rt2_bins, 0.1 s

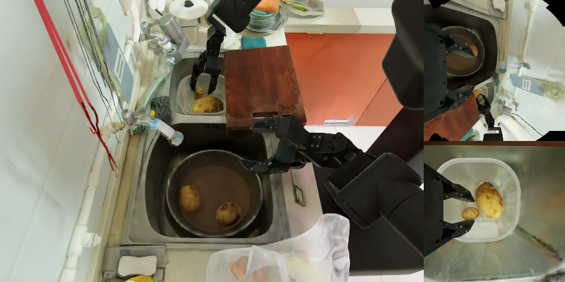R 513 -321 93, 21 15 -97, 98 -3 21, 57. L 375 116 345, 71 -44 -55, -31 -90 31, 85. Camera 461 522 957, 0 -56 -83, -100 -1 0

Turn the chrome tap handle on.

0 125 129 143 128 129 128 119 128 128 128 128 128 128 51
